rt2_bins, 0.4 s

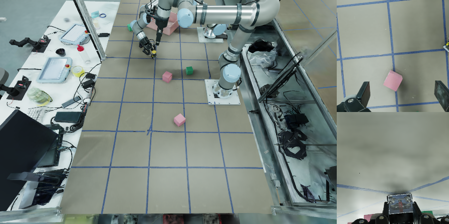R 566 -14 27, -55 60 -58, -76 -65 7, 34. L 512 218 349, 21 1 -98, -7 -100 -2, 88. Camera 459 1128 1013, -2 -49 -87, -100 0 3

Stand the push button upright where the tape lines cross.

0 128 128 126 128 128 128 255 128 128 128 128 128 128 0
